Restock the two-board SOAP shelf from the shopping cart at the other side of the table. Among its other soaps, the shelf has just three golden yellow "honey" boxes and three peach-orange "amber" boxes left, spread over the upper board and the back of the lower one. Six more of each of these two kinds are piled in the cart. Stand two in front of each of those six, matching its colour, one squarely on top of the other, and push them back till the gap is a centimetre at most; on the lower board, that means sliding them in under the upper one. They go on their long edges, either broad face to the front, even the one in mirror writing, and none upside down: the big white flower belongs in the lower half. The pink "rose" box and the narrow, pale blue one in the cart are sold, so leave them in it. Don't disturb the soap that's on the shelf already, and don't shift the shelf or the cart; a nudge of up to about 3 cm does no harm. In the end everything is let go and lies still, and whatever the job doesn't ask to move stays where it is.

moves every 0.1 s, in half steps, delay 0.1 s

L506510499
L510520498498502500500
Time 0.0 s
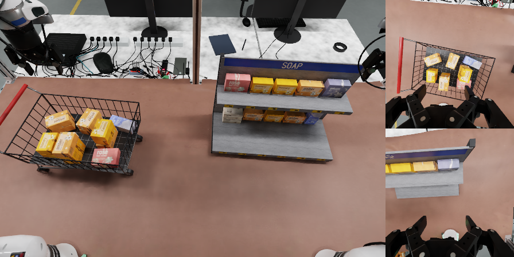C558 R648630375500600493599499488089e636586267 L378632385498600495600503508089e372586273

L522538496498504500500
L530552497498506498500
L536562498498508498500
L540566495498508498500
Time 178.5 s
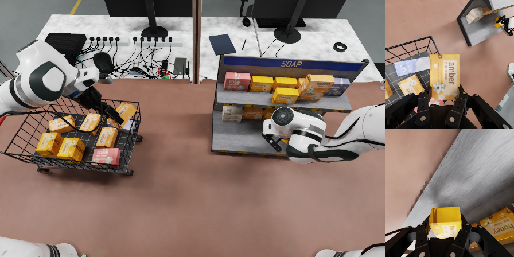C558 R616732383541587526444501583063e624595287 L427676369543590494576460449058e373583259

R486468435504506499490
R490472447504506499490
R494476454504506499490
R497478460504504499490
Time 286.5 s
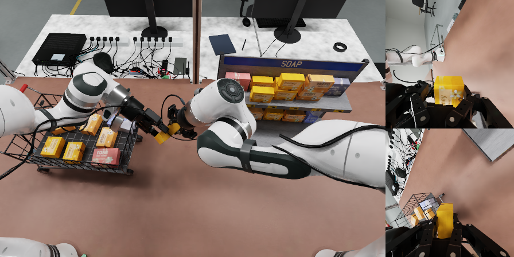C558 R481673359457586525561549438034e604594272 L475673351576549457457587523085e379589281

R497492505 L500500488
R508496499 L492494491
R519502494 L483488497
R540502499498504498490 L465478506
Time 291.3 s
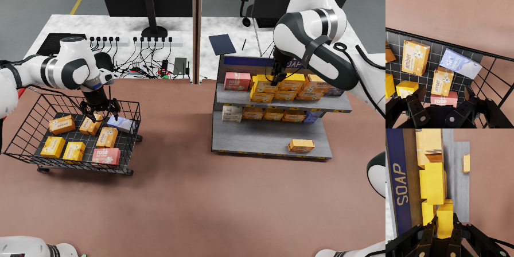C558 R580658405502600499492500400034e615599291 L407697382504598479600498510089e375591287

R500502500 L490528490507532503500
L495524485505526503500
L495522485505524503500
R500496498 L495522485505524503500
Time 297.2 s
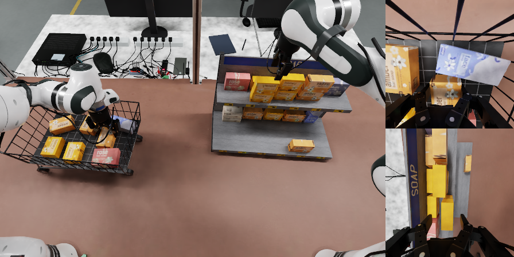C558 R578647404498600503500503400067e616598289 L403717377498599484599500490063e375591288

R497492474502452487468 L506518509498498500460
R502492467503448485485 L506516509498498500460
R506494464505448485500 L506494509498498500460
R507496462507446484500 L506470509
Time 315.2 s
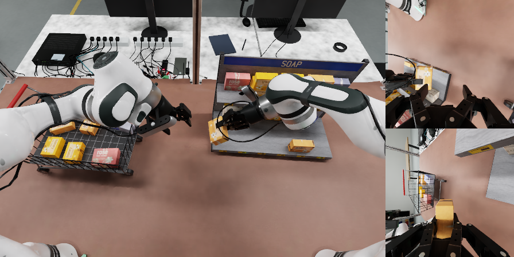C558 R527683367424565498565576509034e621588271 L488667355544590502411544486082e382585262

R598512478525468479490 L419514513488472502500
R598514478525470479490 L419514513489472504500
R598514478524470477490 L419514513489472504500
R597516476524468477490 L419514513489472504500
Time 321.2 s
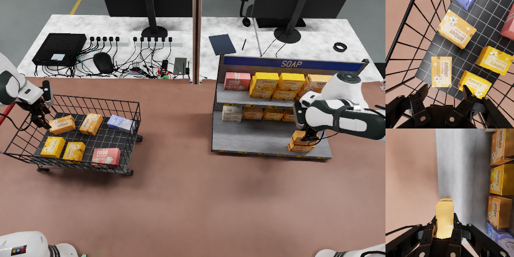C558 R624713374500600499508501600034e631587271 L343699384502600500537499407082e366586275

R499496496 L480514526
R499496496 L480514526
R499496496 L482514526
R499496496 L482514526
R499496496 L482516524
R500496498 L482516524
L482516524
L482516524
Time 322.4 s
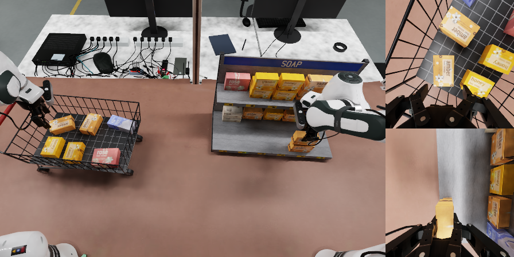C558 R624713373500600500508500600034e631587270 L341700385500600499537499407082e365587277

L494504513
L494502511
L496502509
L496502509
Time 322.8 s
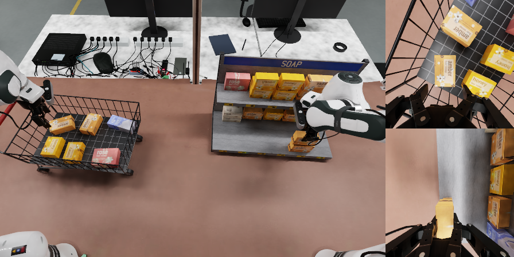C558 R624713373500600500508500600034e631587270 L341700386500600499537499407082e365587278

L495504507
L497504507
L497504505
L499502504
L499502504
L499502504
L499502504
L499502504
L499502504
hold
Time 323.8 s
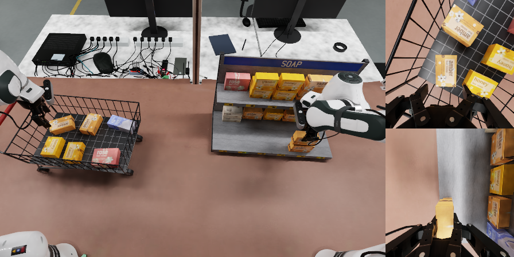C558 R624713373500600500508500600034e631587270 L340701387500600499537500407082e365588278

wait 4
R505500503
R511500506502500500490
R516500507
R514500508
R514502510504498497490
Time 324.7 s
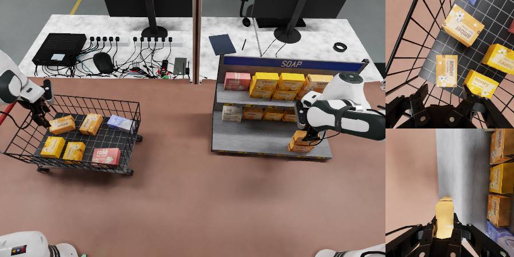C558 R625713374500600500508500600034e631587270 L340701387499600500537500407082e365588278

R512504510
R510506508
R507506507
R505506505
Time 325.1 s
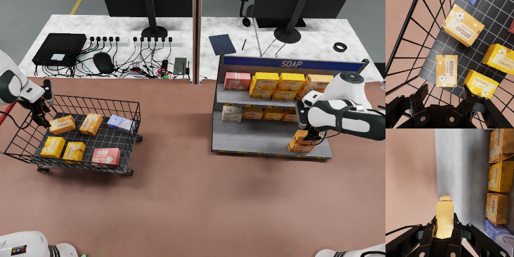C558 R626712374501600501508499600034e632587270 L340701387499600500537500407082e365588278

R505506505
R505506505
R505506505
R505506505
R505506503
R505506503
R503506504
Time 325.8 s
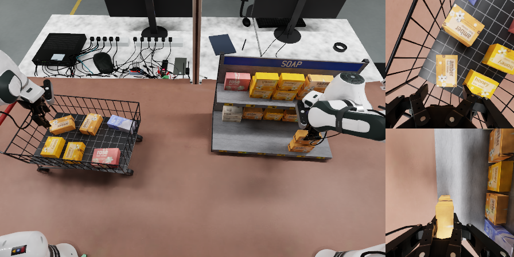C558 R626713375501600502508498600034e632587271 L340701387499600500537500407082e365588279

R503504504
R503504504
R503504504
R503504504
R503504504
R502504502
R500502502
hold
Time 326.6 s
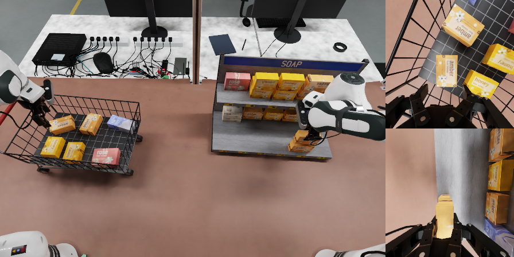C558 R627713375501600502508498600034e632587271 L340701387499600500537500407082e365588279

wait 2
R496500503 L500506500
R498502502 L500512500
R499504504500500502490 L500530500
R499508504 L500548500
R499508504 L502558498
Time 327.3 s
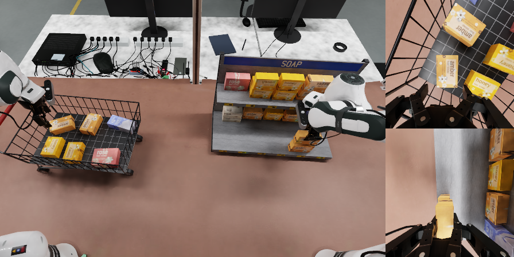C558 R627714375501600502507498600034e632587271 L340703388499600500537500407082e364588280

R496510503 L501564494
R494508503 L503560491
R494508501501500504490 L502552489
R494504501 L502544489
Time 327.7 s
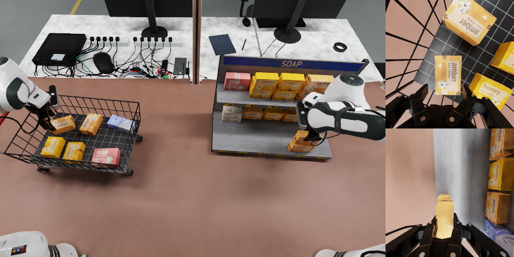C558 R628715375502600502507498600034e631588272 L340712389500600499537500407082e363590284

R494502501 L502540487
R492502499499502504534 L502532487
R491502497499502504534 L502526487
R491502497499502504534 L502516487
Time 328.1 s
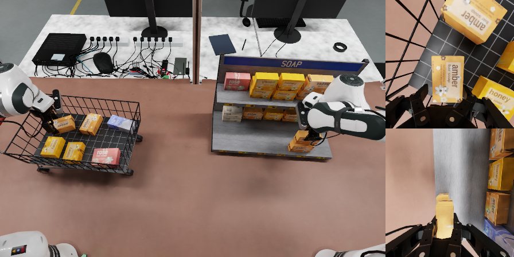C558 R628715376502600502506498600038e631588272 L340718389500600499537499407082e362591287

R491502497499502504525 L500508488
R491478497499502504512 L500502488
R491456497 L502500487
R491436496499500504500 L502500487502500500460
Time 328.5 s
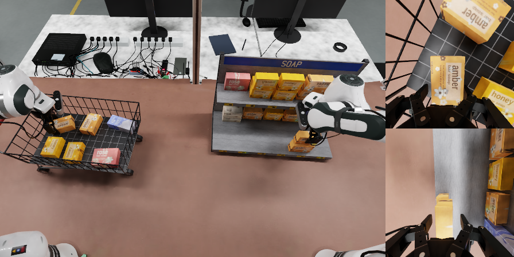C558 R628715376502600502506498600068e631588272 L340719389500600499537499407082e362592288

R490420490499496504500 L502500487502500500460
R492428479498488502500 L502500487502500500460
R495440470500480500500 L501502486500500500460
R497460462499468496467 L501502486500500500460
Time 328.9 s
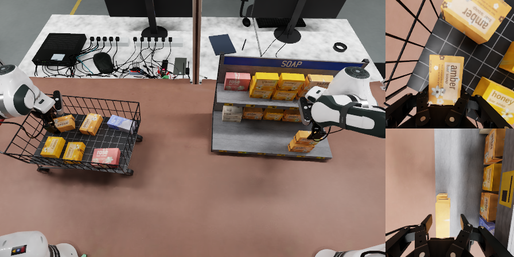C558 R628707377501600503503497600068e632587269 L340719389500600500537500407064e362592288

R500476453501458494467 L501502486500500500460
R500486443501452494469 L501478486
R499490439501450494485 L501454486
R498490443503452493500 L511426484500496498490
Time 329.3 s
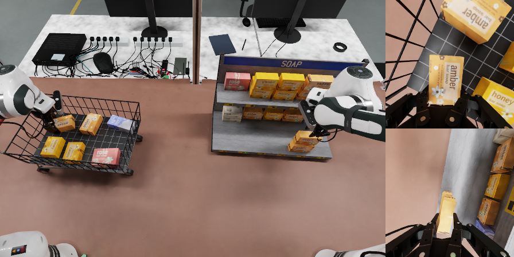C558 R628705374503600503482497598035e634586265 L340719389500600500537500407064e362591287

R497488448503454495500 L521400480499492496490
R496488454503462495500 L526398477499492494490
R494488454504462497500 L544396474498488490490
R494488456505460495500 L559400469498484486490
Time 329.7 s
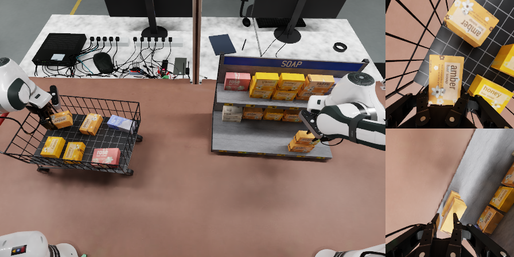C558 R629705369506600504460498592035e635585259 L341710389500600500539500408064e364590283

R493490459506464497500 L562418472499484484490
R492490457506464497500 L570418473499484482490
R494490456504462497500 L574416472499482482490
R494490458504466497500 L572422473497484482490
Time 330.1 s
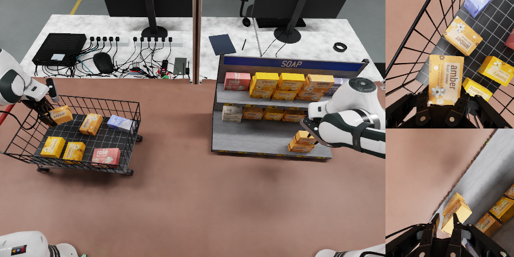C558 R629705365507600507444498583035e637584255 L347699387504600499546498411064e366587277

R494494458505462495500 L574418472499484482490
R495498460505456493500 L576416472498482480490
R493508463506452491500 L570422473499484482490
R494516465506450489500 L564428474499486484490
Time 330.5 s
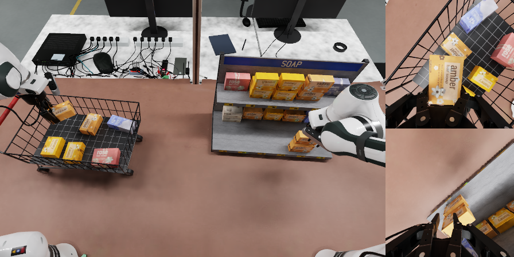C558 R630705362509599510428500569035e638584251 L354691385509600499554494416064e367586272

R495528470508450486500 L549446479499492486490
R494536477507450484500 L540462483500496488490
R492542481507450482500 L532472486500498488490
R492548487507450482500 L528478487500498490490
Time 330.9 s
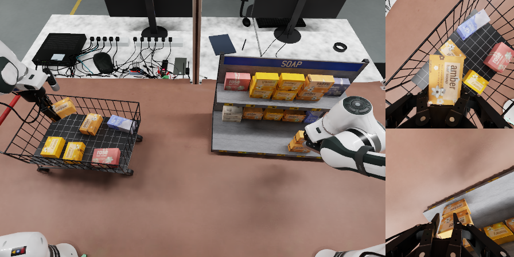C558 R630710360514598516413505548035e639584250 L358686383511599499557493418064e368585269

R492554491507450481500 L528478487500498490490
R495560497507452481500 L526478487500500490490
R498570500506454479500 L526478487500500490490
R500574502505460481500 L526478487500500490490
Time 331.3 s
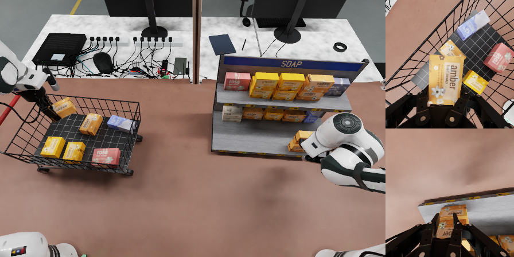C558 R629717359519595525404513524035e638584252 L358686383511599500557493418064e368585269

R498560500504474487500 L528478487500500490490
R496556499503486491500 L528478487500500490490
R496548501505492493500 L526478487500500490490
R496542503507494495500 L526478487500500490490
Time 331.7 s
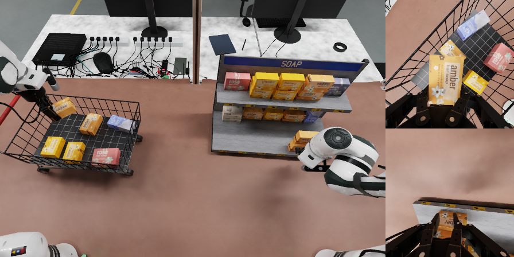C558 R630726359522593530403521508035e635585260 L358686383511599500557493418063e368585269

R497532507506498497500 L526478487500500490490
R499528508 L526478487500500490490
R498524513504502497500 L526478487500500490490
R498524513 L522480488499500492490
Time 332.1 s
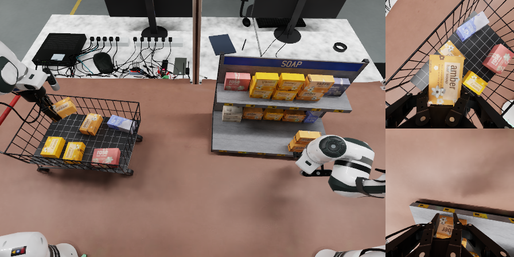C558 R630731358524591533403523506035e634586265 L359685383513599499558492419063e368585269

R498524511506502499500 L514482489
R497520509 L505488493
R497520509 L500494498
R497520509504504499500 L500498498
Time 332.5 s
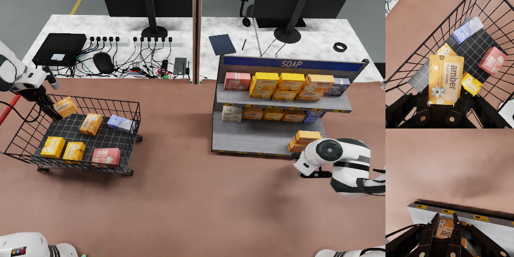C558 R630733358525591535403524505035e633586268 L362683382515599499557491419063e369584267

R497516509
R497512509
R497508509
R499504508
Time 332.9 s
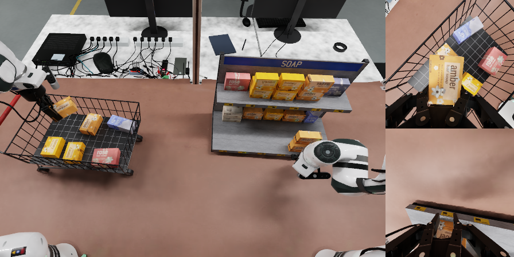C558 R630735358525590535403525506035e633587270 L362683382515599499558490419063e369584267

R499502508
R499502508
R499502508
R499502506
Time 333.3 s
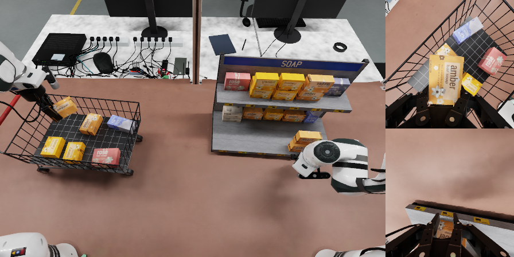C558 R630735359525590535403525506035e633587270 L362683382516599499558490419063e369584267

R499502506
R499502506
R499502506
R499502506
R499502506
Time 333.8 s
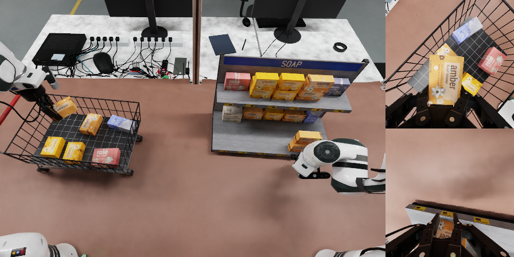C558 R630735359525590535403525506035e633587271 L362683382516599499557490419063e369584267

R499502506
R501504504
R501502504
hold
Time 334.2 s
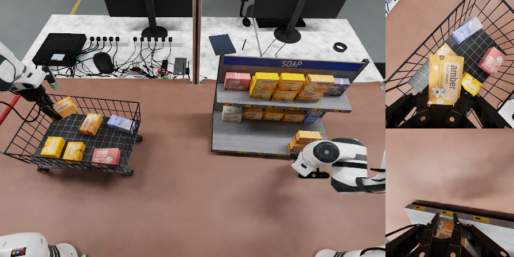C558 R629736359525590536403524507035e633587271 L362683382516599499557490419063e369584267

hold
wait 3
R504502511 L512498498500498498490
R506502521 L524494496500496498490
R508504533 L543490490499492496490
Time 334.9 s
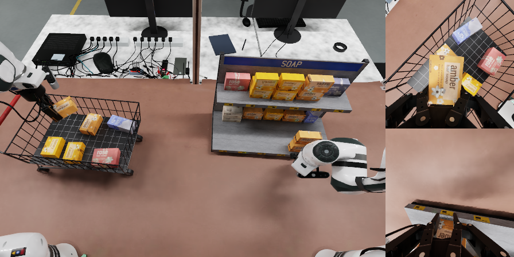C558 R630736360525590536403524508035e632588272 L362683382516599499557490419063e369584267

R507504541 L560486485499488494490
R505506550 L580484479497482492490
R502508557500498500500 L591486473494478491490
R499510561502498502500 L596488468494476491490
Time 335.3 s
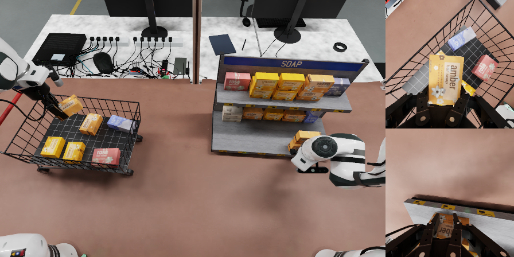C558 R631735366526589537404525508035e632589275 L371680381521598499560486421063e370584265

R497508551 L574494470495480495490
R499508559502496502500 L572498471495480495490
R498504569504496501500 L576500470495478495490
R500502581506496501500 L586500468495476493490
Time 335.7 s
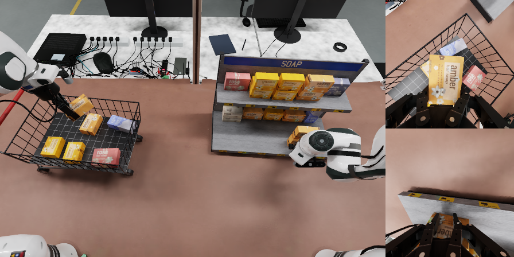C558 R631736374526589538404525508035e631591281 L384677378527596498565481426063e371584262

R501502571506496501500 L570502471495480495490
R501504573506496501500 L572504471495480495490
R500504577506496501500 L574506472493478495490
R501502585508496501500 L584508471493476493490
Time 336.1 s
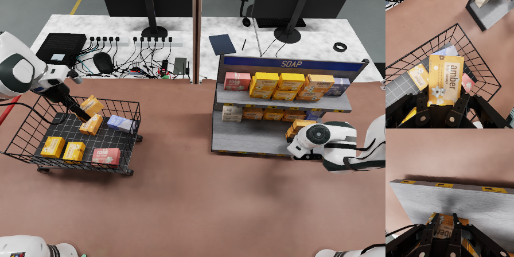C558 R631737383526587541404525508034e630594287 L396676375532595497569475432063e372583259

R501502573506496501500 L569510477495478495490
R500502567506496501500 L571512477495478495490
R501502563504498501500 L573512479495476495490
R501498563506498501500 L582512479495474495490
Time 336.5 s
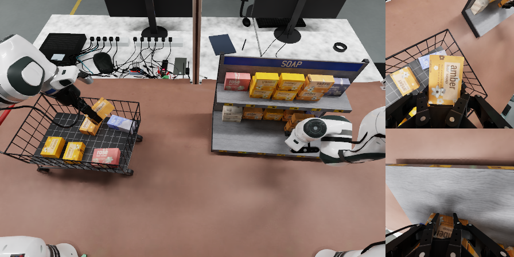C558 R631738393526586544404525508035e629597292 L408675371537593496572468438063e374583257

R501496553 L566512482497478496490
R500496547 L568512482497478496490
R500496543 L572512481497476494490
R500496543 L582512479495474495490
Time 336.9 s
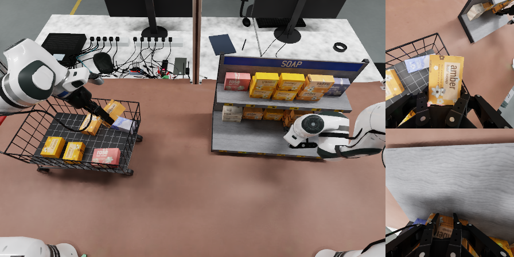C558 R632738399526585546404525508034e629600296 L420675368542591495574463445063e374583256

R500500500500500500500 L500500500500500500490
R500500500 L500500500500500500490
R499500494 L485500507
R499500494 L491502504
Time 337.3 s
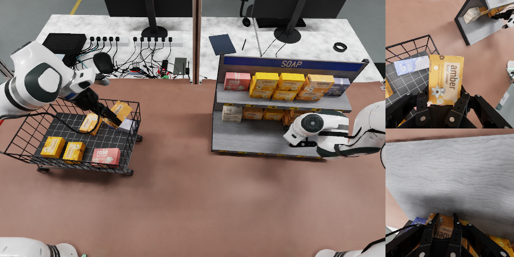C558 R632738401526585546404525508034e629600297 L426674367544589495575460447063e375583255

R499500494 L494502501
R499500494 L496504501
R499500494 L496504501
R499500494 L496502501e500500500
R499500494 L498500500e500500500
R499500494 L500500500500500500490e500500500
R499500494 Le500500500
R499500494
R499500494
R501500494
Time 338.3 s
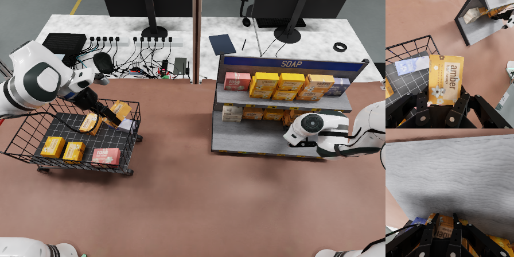C558 R632738401526585546404525508034e628600297 L426674367545589495574460447063e375583255

R501500494
R501500494
R501500494
R501500494
R501500494
R501500494
R501500494
R501500494
R501500494
R501500494
R501500494
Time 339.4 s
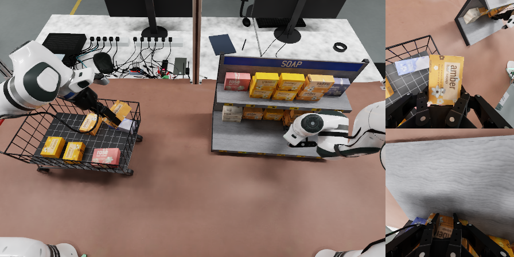C558 R632738401526585546404525508034e628600297 L425674367545589495574460447063e375583255

R501500496
R500500500e500500500
R501500504e500502502
R501500506e498502502
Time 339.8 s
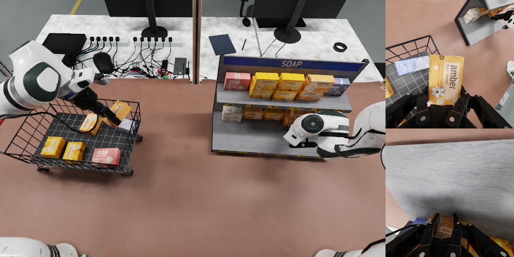C558 R632738400526585546404525508034e628600296 L425674367545589495574460447063e375583255

R501500506e498502502
R501500506
R501500506
R501500506
R501500506
R501500506
R501500506
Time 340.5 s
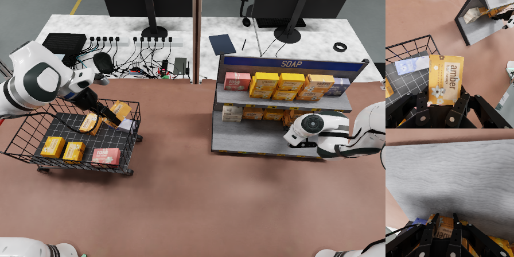C558 R632738400526585546404525508034e628600296 L425674367545589495575460447063e375583255

R501500506
R499500506
R499500506
R501500506
